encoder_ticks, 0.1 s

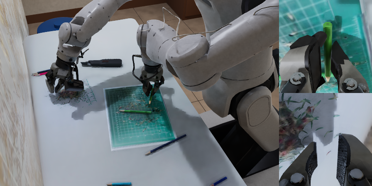R joints -34 -51 21 -66 -100 -38 20, 566 -272 24, 49 9 -87, 85 15 50, 20. L joints 20 -98 17 -82 36 -23 -72, 216 -103 37, 0 0 -100, -85 52 0, 4. Camera 585 687 814, -28 -69 -67, -93 37 0
1662,1466,2290,1302,910,1618,2279,20,2274,933,2244,1117,2453,1784,1230,4

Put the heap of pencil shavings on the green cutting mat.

1660,1455,2281,1326,900,1630,2263,20,2247,991,2233,1033,2440,1797,1209,0
